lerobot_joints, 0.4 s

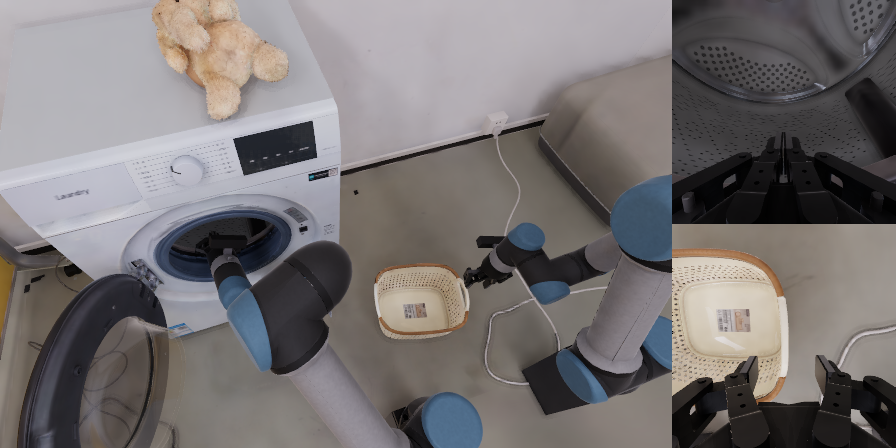R joints -179 -69 150 -173 -82 16, 322 -76 242, 3 14 -99, -25 -96 -14, 51. L joints -155 -40 105 -219 -104 36, 649 641 381, 89 16 -42, -5 -90 -44, 1. Camera -1 486 1371, 50 -16 -85, -31 -95 0
{"right_j1.pos": -178.8, "right_j2.pos": -68.9, "right_j3.pos": 149.5, "right_j4.pos": -172.6, "right_j5.pos": -82.0, "right_j6.pos": 16.1, "right_grip.pos": 60, "left_j1.pos": -154.6, "left_j2.pos": -40.0, "left_j3.pos": 104.5, "left_j4.pos": -218.5, "left_j5.pos": -104.1, "left_j6.pos": 35.9, "left_grip.pos": 1}

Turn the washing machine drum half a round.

{"right_j1.pos": -178.8, "right_j2.pos": -68.9, "right_j3.pos": 149.5, "right_j4.pos": -172.6, "right_j5.pos": -82.0, "right_j6.pos": 16.1, "right_grip.pos": 60, "left_j1.pos": -153.9, "left_j2.pos": -41.4, "left_j3.pos": 106.7, "left_j4.pos": -209.9, "left_j5.pos": -117.2, "left_j6.pos": 12.3, "left_grip.pos": 0}
